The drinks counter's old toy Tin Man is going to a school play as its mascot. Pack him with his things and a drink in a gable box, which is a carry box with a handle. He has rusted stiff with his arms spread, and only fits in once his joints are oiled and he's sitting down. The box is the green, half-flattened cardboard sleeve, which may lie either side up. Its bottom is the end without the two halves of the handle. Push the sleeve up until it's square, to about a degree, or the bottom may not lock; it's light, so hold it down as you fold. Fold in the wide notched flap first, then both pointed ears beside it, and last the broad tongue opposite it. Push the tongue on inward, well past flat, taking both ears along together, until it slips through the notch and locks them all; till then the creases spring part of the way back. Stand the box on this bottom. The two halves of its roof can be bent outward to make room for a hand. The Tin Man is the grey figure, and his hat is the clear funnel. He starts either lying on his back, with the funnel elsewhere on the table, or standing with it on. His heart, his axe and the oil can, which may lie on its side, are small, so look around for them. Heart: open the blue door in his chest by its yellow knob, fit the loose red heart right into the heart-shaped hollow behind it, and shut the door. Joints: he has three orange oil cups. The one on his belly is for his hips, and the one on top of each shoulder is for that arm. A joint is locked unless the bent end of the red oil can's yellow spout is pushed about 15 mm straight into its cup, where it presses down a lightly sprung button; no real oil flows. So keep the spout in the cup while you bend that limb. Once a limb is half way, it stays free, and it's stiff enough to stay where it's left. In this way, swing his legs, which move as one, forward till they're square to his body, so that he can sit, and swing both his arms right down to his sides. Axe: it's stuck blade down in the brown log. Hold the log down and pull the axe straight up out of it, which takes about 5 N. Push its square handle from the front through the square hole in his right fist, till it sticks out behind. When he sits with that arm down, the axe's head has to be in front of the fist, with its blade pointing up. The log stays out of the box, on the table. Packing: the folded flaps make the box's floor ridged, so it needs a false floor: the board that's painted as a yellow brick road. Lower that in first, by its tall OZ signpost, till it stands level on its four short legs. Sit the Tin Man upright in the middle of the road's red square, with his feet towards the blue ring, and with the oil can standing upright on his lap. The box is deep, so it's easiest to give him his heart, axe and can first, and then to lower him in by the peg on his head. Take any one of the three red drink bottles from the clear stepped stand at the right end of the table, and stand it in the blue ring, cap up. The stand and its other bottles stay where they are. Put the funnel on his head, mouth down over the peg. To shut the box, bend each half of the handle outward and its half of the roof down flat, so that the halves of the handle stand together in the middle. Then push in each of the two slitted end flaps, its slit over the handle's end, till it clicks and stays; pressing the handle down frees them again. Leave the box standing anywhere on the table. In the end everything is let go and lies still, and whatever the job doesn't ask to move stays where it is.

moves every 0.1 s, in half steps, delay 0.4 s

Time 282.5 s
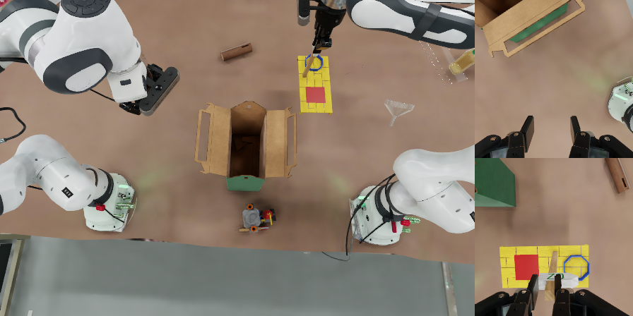C575 R561686387501600498502502600024e654620315 L441678335500600500447500415048e348620260

R490540507503508503490
R490540507503510503490
R491540505502510501490
R491534505502510501490
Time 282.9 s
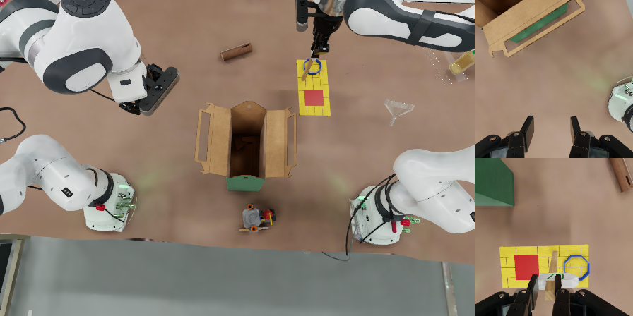C575 R561691387501600498502502600024e655621315 L441678335500600500447500415048e348620260

R491528505502508501490
R490522507503508503490
R489520506503508503490
R489520506503508503490
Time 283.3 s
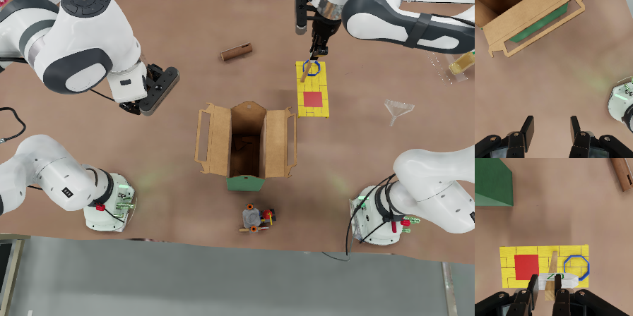C575 R561694387501600498502502600024e655621316 L441678335500600500447500415048e348620260

R491520505502510501490
R491520505502510501490
R491520505502510501490
R491520505502508501490
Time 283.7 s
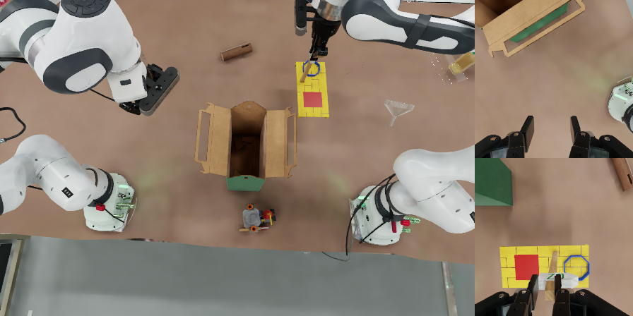C575 R561694387501600498502502600024e655621316 L441678335500600500447500415048e348620260

R491520505502508501490
R491520505502508501490
R491520505502508501490
R491520505502508501490
R492518503502508501490
R494512504502506501490
R495506502
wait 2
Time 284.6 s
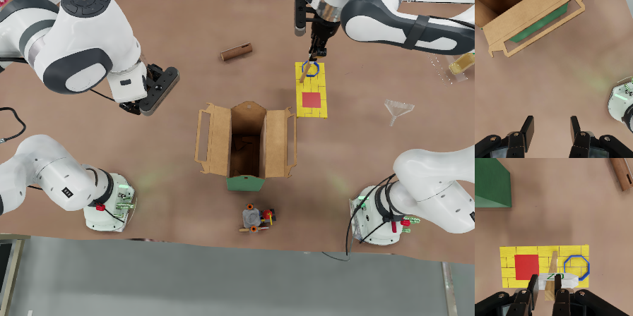C575 R560696388500600498504502600024e655621316 L441678335500600500447500415048e348620260

hold
hold
R501530503
R503560503
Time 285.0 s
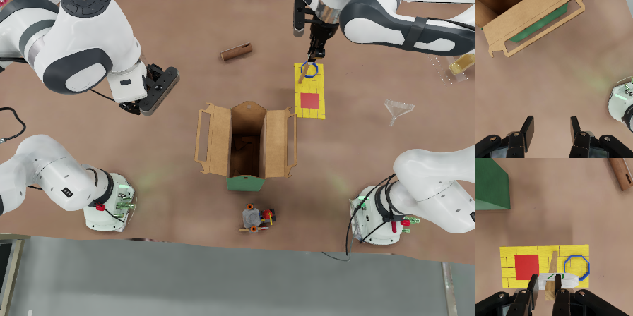C575 R560696388499600498505502600024e655621316 L441678335500600500447500415048e348620260

R504586502
R504568502
R502570501
R500572500
R499582502
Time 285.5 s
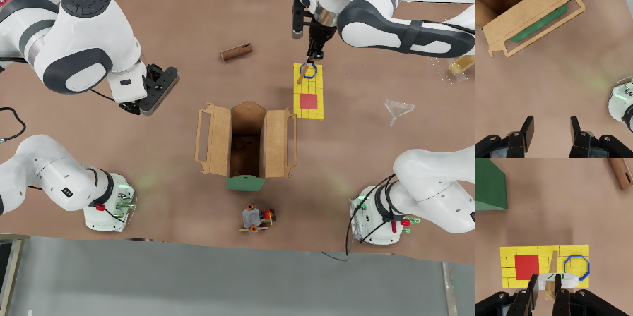C575 R560703388500600499506501600024e655621316 L441678335500600500447500415048e348620260

R500566500
R499556497
R495548496
R493548495
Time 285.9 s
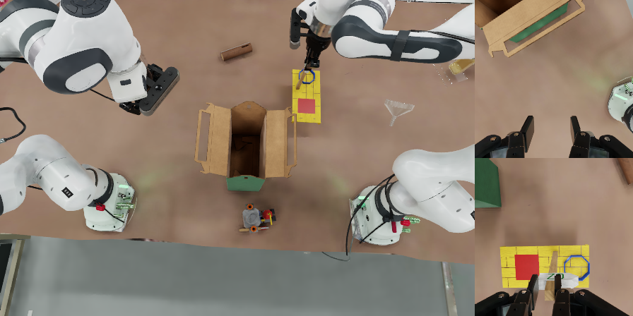C575 R561714389500600499506501600024e654622318 L441678335500600500447500415048e348620260

R493548495
R494540493
R494532493
R493524495
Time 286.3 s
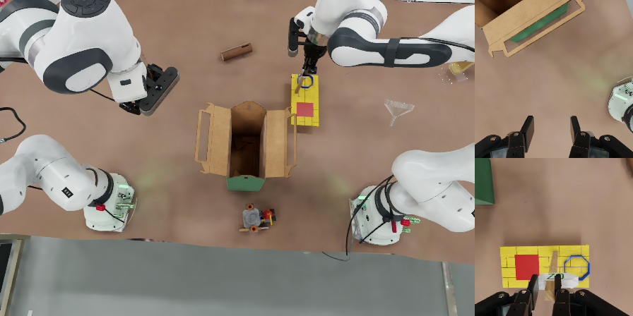C575 R561722390500600499506501600024e654623320 L441678335500600500447500415048e348620260

R493520495
R492520494
R492516492
R492514492
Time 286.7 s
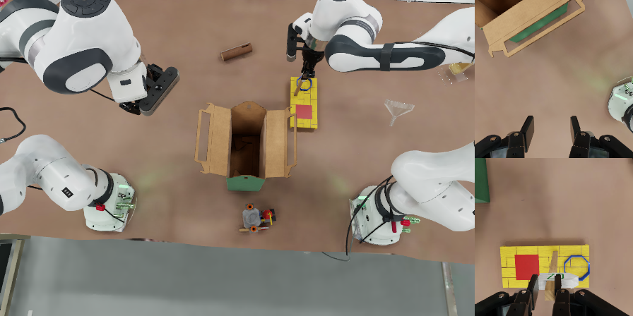C575 R561727390501600499506501600024e653624321 L441678335500600500447500415048e348620260

R492510492497498501520
R492508492497498501520
R492508492497498501520
R492508492497498501512
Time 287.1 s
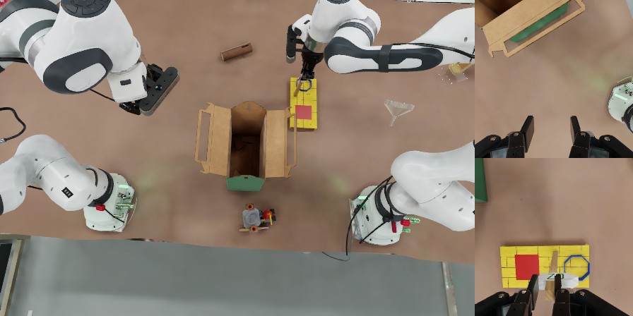C575 R561728390501600499506500600024e653624321 L441678335500600500447500415048e348620260

R492506492
R492506492
R492506492
R494506493
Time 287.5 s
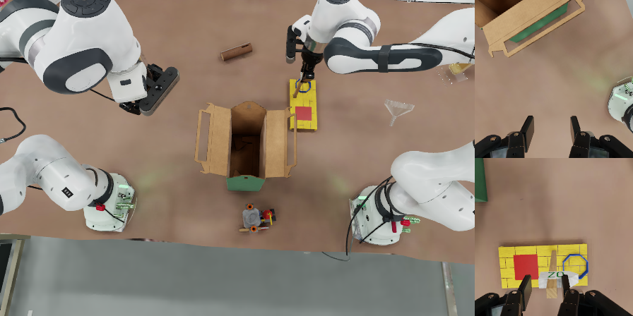C575 R561729390501600499506501600044e653624321 L441678335500600500447500415048e348620260

R494506493
R494506493
R495506496
R495506496
R497498501499500502500
R497488507501498503500
R498488505
R498490504
R498494499
R499494497
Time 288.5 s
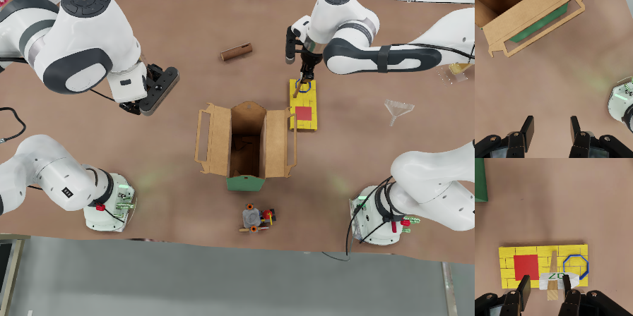C575 R561729390501600500506500600044e652624322 L441678335500600500447500415048e348620260

R499494497499498502460
R499494497499498502460
R499494497499498502460
R499494497499498502470
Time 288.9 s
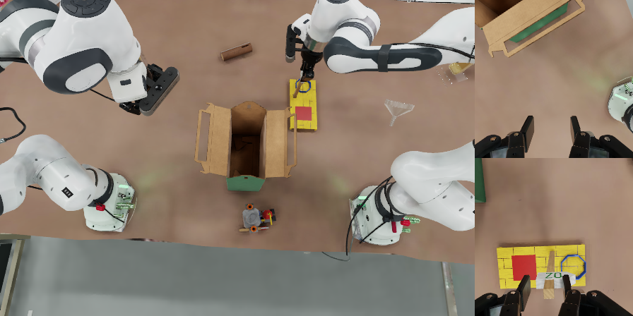C575 R561728391501600500506500600044e652624322 L441678335500600500447500415048e348620260

R499496497499498502480
R498496495499498502487
R500496496499498502487
R500498496497498501487
